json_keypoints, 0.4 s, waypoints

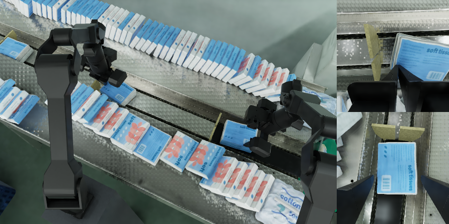R 431 -105 69, -7 40 -91, 99 11 -3, 86. L 403 445 59, -3 -2 -100, -4 -100 2, 0. Camera -1 -13 864, 43 21 -88, 43 -90 0
{"right": {"points": [439.5, -153.0, 179.0, 378.1, -111.4, 70.8, 483.4, -99.2, 67.7]}, "left": {"points": [406.1, 446.7, 179.0, 402.3, 434.7, 59.3, 403.0, 454.7, 58.9]}}

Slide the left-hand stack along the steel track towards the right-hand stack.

{"right": {"points": [440.0, -152.8, 172.4, 378.7, -111.0, 64.2, 483.9, -99.0, 61.1]}, "left": {"points": [406.4, 453.5, 181.5, 402.8, 441.1, 61.8, 403.6, 461.1, 61.4]}}
